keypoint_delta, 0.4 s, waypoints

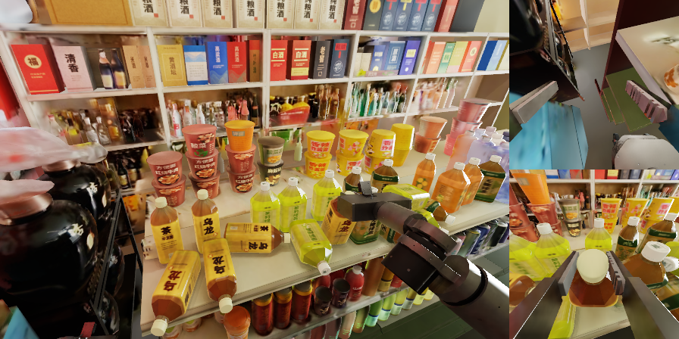R 274 386 592, -12 32 94, 99 0 12, 30. L -455 764 417, -5 68 73, 100 2 5, 78. Base. Camera 604, 0 46 89, 100 0 0

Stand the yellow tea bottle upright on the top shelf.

R499493509528498503468498496 L500500500501500501501500501 B500500500
